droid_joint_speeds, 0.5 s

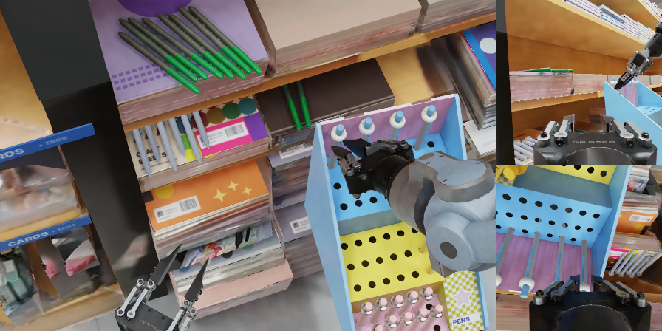R joints -101 -65 51 115 -35 -12 -19, 589 -134 208, 72 20 -67, -26 97 0, 17. L joints 39 -29 30 -106 -43 -32 -6, 496 90 170, 74 -67 11, -66 -75 -9, 39. Camera 115 103 1162, 44 -10 -89, -23 -97 0

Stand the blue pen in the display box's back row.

[0.46, 0.13, -0.03, 0.20, 0.10, 0.29, 0.00, 0.62, 0.00, 0.00, 0.00, 0.00, 0.00, 0.00, 0.00, 0.61]
